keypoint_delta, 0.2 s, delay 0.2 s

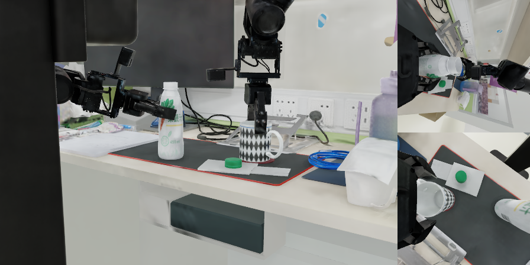R 144 195 1073, 0 100 0, -3 0 100, 99. L -64 147 1098, 97 25 -4, -4 1 -100, 57. Camera 267, 0 18 98, 100 0 0

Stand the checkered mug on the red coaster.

R500471499499500496501500505 L500500500502500541498500460
